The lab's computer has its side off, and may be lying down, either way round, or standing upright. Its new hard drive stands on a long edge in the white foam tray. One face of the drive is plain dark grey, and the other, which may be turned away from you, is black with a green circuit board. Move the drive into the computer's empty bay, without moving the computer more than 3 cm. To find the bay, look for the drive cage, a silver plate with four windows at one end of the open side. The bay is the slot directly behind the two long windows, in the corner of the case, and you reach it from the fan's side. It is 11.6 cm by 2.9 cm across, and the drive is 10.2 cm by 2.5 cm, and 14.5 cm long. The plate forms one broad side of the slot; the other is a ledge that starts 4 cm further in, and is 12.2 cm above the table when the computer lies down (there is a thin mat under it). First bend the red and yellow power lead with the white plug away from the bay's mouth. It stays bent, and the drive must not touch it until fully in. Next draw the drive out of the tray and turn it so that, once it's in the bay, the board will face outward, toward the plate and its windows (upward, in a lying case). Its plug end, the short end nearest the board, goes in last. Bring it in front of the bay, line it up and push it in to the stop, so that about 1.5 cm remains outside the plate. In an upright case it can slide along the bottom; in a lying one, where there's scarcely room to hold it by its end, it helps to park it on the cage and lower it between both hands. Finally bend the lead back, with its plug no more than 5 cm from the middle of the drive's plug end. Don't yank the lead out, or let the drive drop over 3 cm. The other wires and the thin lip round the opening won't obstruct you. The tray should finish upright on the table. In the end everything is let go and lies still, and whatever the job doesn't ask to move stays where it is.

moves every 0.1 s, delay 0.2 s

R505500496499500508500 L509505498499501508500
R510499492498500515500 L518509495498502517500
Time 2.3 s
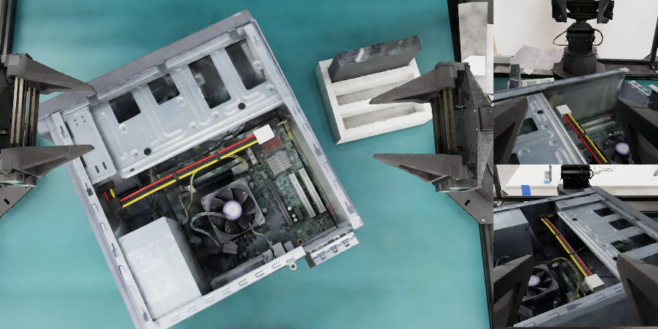C579 R540627286400507499499501600063 L455623287600499504504498400063

R513498489497502518500 L526509493498503521495
R514499489497504517500 L527507492499503522495
R515501490498507511500 L527508492499503523493
R515503492501509506500 L527506491500503522500
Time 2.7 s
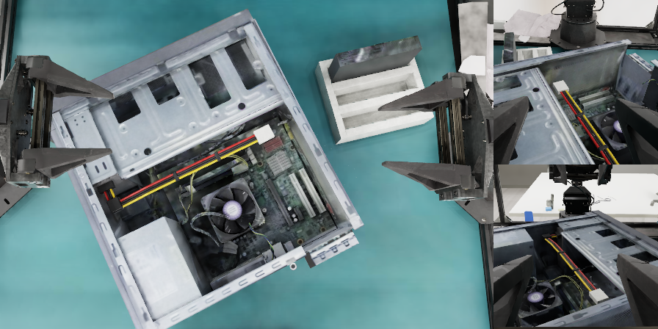C579 R543626283400490500500500600063 L461628287598519502503496400060

R514504492504511499500 L527506491500501522495
R513505493507513493500 L527506491501501522500
R511503493508514489500 L527504491504500522495
R509500493508514488500 L527504493504499522500
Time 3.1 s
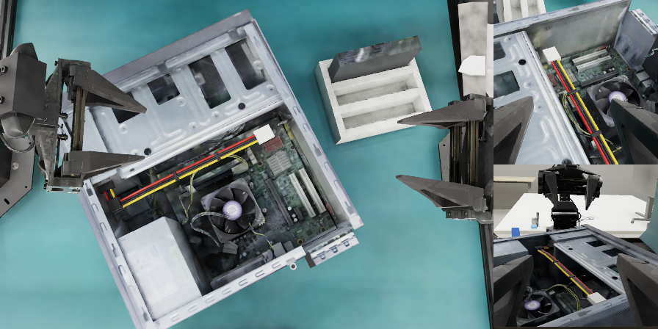C579 R548627279402484509510495599063 L470633284588547500503495400053

R507498495509515488500 L527504492505498521495
R506497495510514488500 L527503493505497520500
R506497495510514489500 L527503492507496520495
R505496495509514489500 L527502492508495519500
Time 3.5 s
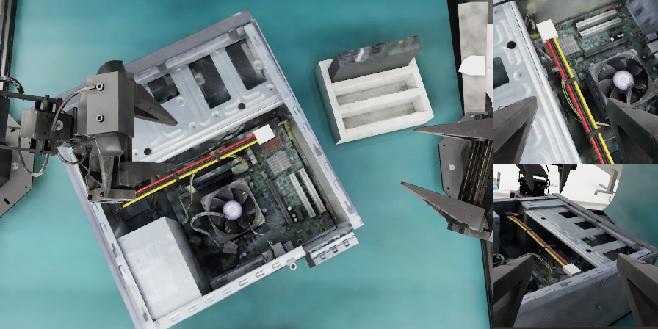C579 R552629277403498525525480595063 L479638282571571505507500400048

R503496495506509494500 L527502493509493518494
R501495496502503498500 L526503493509492517500
R499495497 L524503496510490515495
R499495497 L523503497511489514500
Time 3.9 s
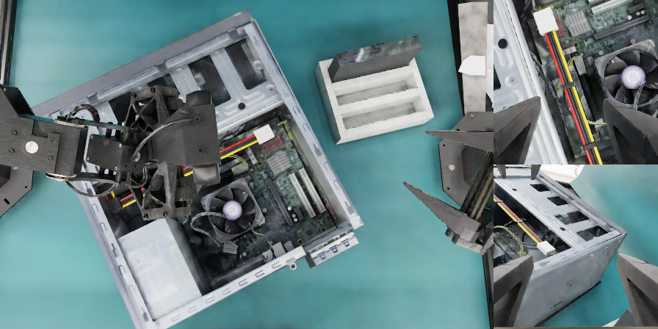C579 R554630277408507539535466587063 L488643280548586517513511402042

R499495497 L522503499512488513495
R499495496 L520503501512487512500
R499496497 L513497501508491506500
R499497498 L511495502507491504500
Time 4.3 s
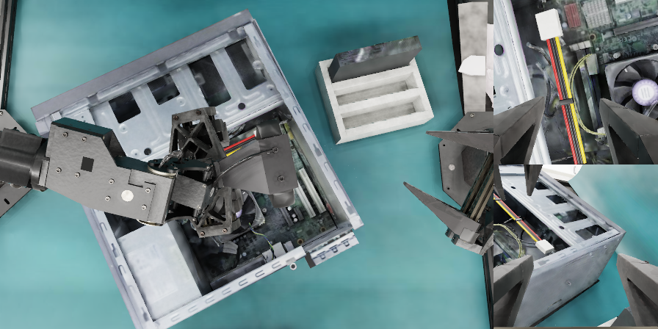C579 R554630277408507539535465587063 L496650279526591533523528407036

R499498499 L511494501508491503500
L510495502508491504500
L507491500505495501500
L506490499505495500494
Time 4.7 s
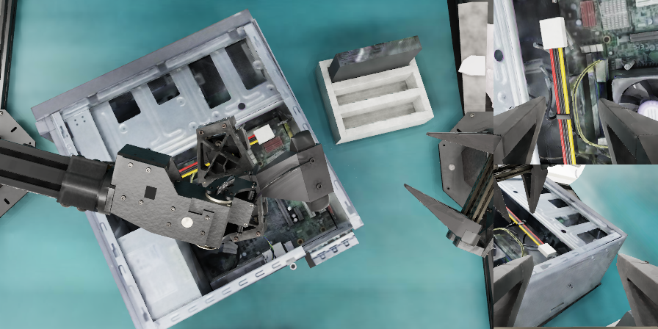C579 R553629276408506539534466588063 L500654280512589544531539413035

L506489500505494499494
L506490500505494499500
L506489500505494499500
L506489500505494499500
